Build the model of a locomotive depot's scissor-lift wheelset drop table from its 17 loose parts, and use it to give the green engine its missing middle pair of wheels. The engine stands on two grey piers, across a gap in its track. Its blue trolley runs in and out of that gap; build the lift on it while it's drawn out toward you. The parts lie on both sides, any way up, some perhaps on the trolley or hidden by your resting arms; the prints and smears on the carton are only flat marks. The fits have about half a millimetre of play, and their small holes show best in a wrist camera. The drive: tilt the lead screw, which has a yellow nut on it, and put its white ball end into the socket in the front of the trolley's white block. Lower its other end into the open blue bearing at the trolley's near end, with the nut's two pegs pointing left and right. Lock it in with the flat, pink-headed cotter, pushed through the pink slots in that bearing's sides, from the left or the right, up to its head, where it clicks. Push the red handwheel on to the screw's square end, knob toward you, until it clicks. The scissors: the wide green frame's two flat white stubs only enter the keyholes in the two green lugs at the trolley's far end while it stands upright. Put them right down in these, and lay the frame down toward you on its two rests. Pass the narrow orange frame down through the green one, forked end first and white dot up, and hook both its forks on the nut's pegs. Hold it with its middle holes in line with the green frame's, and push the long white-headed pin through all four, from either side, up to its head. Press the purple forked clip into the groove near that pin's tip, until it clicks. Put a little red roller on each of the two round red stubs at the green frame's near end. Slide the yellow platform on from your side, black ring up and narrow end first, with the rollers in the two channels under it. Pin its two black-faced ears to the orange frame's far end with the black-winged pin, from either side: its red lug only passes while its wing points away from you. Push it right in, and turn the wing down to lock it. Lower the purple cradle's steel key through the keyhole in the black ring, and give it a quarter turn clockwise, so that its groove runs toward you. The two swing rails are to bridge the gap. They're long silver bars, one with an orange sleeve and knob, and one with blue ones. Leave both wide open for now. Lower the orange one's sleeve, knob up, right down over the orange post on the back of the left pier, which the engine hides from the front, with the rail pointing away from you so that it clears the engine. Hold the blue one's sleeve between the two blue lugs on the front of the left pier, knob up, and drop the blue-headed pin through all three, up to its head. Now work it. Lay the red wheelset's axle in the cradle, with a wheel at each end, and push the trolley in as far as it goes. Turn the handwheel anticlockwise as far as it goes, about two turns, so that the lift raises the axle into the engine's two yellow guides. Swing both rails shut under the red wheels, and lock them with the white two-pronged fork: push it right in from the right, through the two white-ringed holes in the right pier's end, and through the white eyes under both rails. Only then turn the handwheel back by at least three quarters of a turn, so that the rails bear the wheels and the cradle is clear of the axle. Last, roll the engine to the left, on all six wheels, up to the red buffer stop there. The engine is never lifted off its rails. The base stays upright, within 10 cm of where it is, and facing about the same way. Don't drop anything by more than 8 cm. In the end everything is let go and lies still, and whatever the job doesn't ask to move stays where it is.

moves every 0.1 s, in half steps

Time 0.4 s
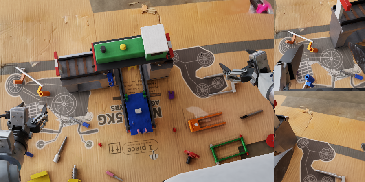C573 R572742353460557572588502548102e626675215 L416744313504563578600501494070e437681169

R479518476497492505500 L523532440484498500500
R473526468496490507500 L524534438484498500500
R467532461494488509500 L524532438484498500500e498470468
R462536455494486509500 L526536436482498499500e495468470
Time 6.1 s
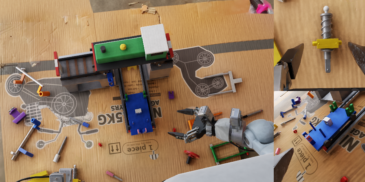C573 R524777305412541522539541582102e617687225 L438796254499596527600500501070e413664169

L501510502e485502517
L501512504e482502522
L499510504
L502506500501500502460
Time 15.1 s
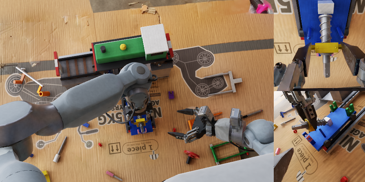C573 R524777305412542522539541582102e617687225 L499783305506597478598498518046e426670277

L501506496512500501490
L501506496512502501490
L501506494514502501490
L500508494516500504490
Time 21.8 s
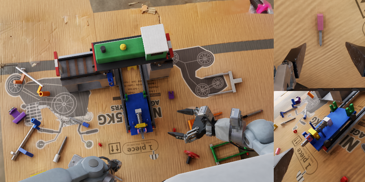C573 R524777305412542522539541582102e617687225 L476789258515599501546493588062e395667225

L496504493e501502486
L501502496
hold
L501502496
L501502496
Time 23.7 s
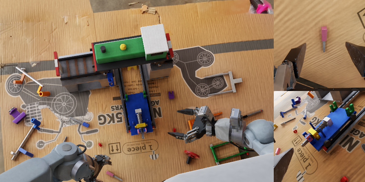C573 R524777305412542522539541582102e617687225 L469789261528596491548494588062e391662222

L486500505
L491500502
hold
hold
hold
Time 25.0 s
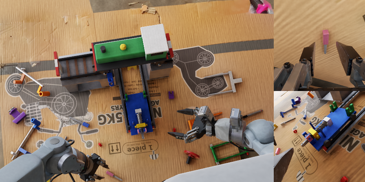C573 R524777305412542522539541582102e617687225 L468793261539591485548494588033e393665220

L501512502497500495500
L500512502499500496500
L501512502498500493500e514520487
L501512502e517522484
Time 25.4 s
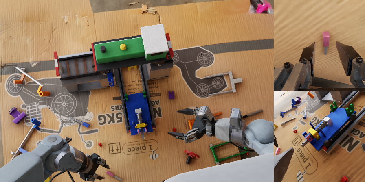C573 R524777305412542522539541582102e617687225 L469795261543589483548494588033e395668220

L504512501499498498500
L504512499499500496500
L504510499
L504512499
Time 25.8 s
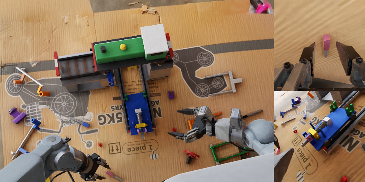C573 R524777305412542522539541582102e617687225 L469797261545588482548493588033e397670219

L509512498e516520487
L507510498499500498500e517520484
L505510497
L502512500
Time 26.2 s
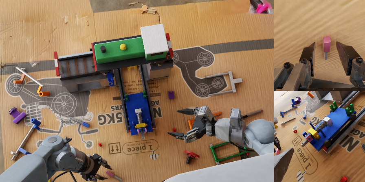C573 R524777305412542522539541582102e617687225 L470799260546587482548493588033e399673217

L504508499
L500500500
L500500500
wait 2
L500500500500500500467
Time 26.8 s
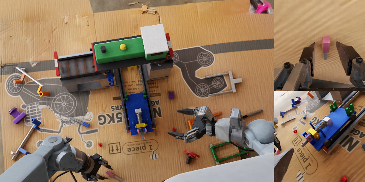C573 R524777305412542522539541582102e617687225 L471799260546587482548493588028e399673217

L500500500500500500467
L500500500500500500479
L500498500500500500492
L500498500500500500492
L500500500500500500492
L499478504
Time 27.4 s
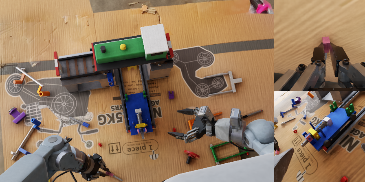C573 R524777305412542522539541582102e617687225 L470799260546587482547494588010e399672217

L496458507500498500492
L503452536504486501492
L514458561506476501492
L516470551506480500492e510508478
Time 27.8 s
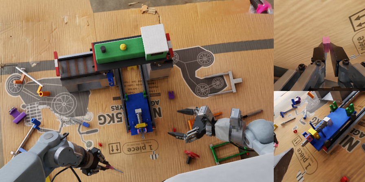C573 R524777305412542522539541582102e617687225 L471791267546588488538492592010e397670216

L516476551504476499492e517518473
L518478560500468500492
L515482547500478498492
L513482547500478498492e525526482
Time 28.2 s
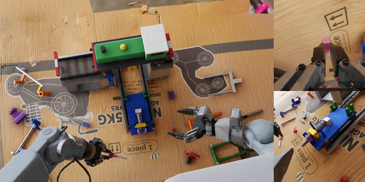C573 R524777305412542522539541582102e617687225 L474787277548588497521492597010e400673213

L515482555496468499492e535536476
L521478565495462497492
L514480557495466497492
L509486537497478497492e535530484
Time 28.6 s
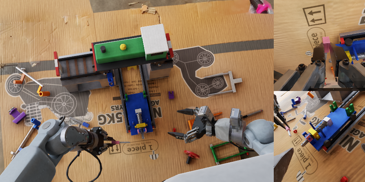C573 R524777305412542522539541582102e617687225 L476784288548587505498496600010e406679210

L514494528497482497492e546538481
L516500527495482497492
L510502527495484497492
L505502522496486499492e542530490
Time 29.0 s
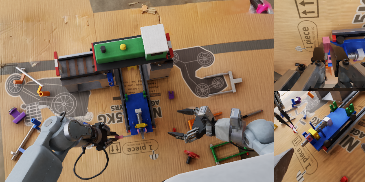C573 R524777305412542522539541582102e617687225 L479784292549587507487499599010e413685208

L502500517498492500492e546530483
L508502508
L503510505
L505512503e536520488
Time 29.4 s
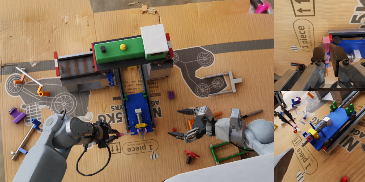C573 R524777305412542522539541582102e617687225 L480785294549587508484500599010e419689206

L507512504e545524486
L510510502500496498492
L500506502
hold
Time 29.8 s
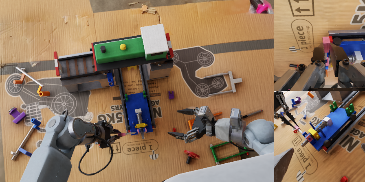C573 R524777305412542522539541582102e617687225 L482787294550586509483500599010e424691205

hold
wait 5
L504502501501500494492
L510502502505502487492
L504504501504500491492
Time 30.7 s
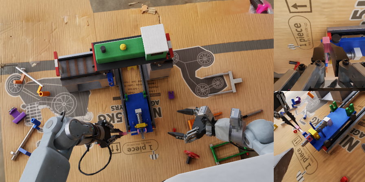C573 R524777305412542522539541582102e617687225 L483787295554584510484498599010e424692204

L496504499e517508492
Le516508494
hold
hold
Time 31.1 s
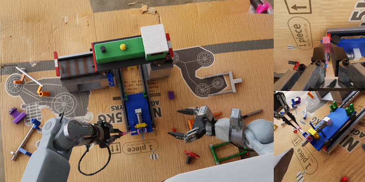C573 R524777305412542522539541582102e617687225 L482787295554583511483498599010e427693203

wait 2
L502500499
hold
L506500500
L508500502e531512491
L512498501e535516490
L512496503
L508498502
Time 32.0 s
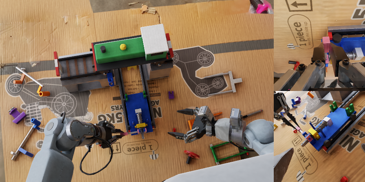C573 R524777305412542522539541582102e617687225 L484787295554583511484498599010e431694202

L510498502
L514498503
L519498505e525510498
L517496504e526510496
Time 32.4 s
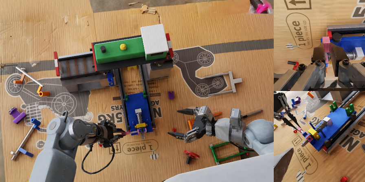C573 R524777305412542522539541582102e617687225 L486787295554584511484498599010e433695202

L518496502
L514498501
L514498501
L516498502
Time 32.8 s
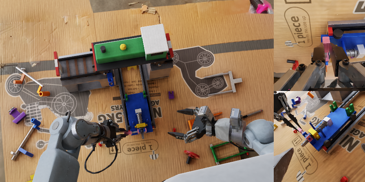C573 R524777305412542522539541582102e617687225 L488787296554583511483498599009e435696202

L518498502
L516498502
L516498502
L518498502
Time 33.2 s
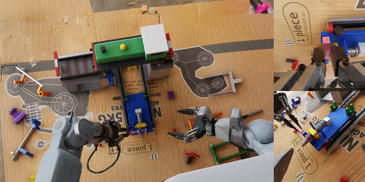C573 R524777305412542522539541582102e617687225 L490787296554583511483498599009e436697202

L516498502
L518498502
L524498502
L500500500500500500492
